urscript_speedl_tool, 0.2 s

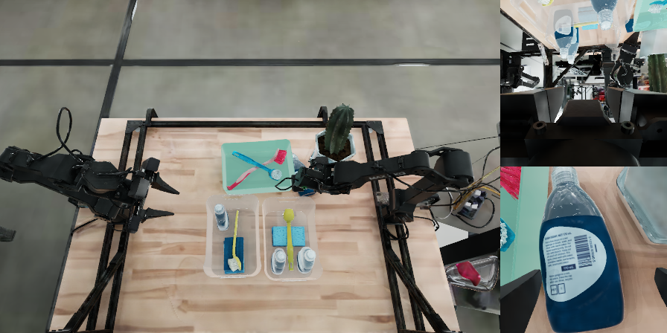R 207 985 409, -16 88 45, 99 12 11, 79. L -198 749 248, 87 47 -12, 15 -3 99, 49. Camera 1043, 0 91 42, 100 0 0

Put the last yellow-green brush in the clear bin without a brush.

speedl(in_tool([0.005, -0.054, 0.003, 0.01, 0.00, -0.02]), a=5) # right
rq_move(1) # right
speedl(in_tool([0.000, 0.000, 0.000, 0.00, 0.00, 0.00]), a=5) # left
rq_move(95) # left
